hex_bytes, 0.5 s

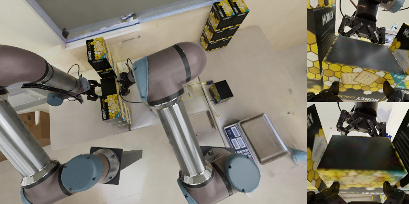R -276 921 383, -68 73 -11, -20 -4 98, 88. L -377 922 358, 82 57 4, 19 -21 -96, 88. Camera 1175, -4 96 29, 100 4 0

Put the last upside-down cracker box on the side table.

9118186EB80080080000093684E72C7FA7E8810000
